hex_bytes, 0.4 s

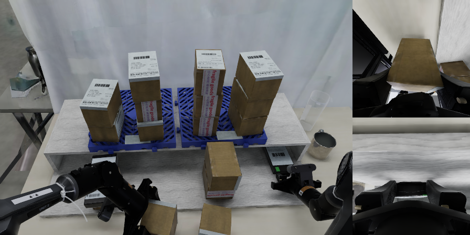R 398 801 501, -5 57 82, -100 -2 -5, 50. L -64 689 291, 50 86 -12, 22 0 97, 85. Camera 828, 0 71 71, 100 0 0

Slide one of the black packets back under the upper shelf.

7118039868016E27FD80A84D80B87D800800800674
